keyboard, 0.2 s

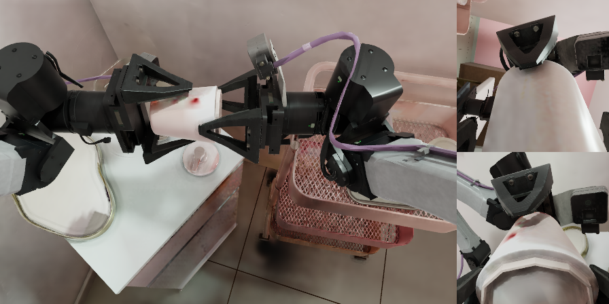R -24 372 217, -100 1 2, 2 47 88, 75. L -60 376 217, 100 1 -2, 2 -97 25, 89. Camera 607, 0 92 40, 100 1 0

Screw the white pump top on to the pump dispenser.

R> x15 L> x3
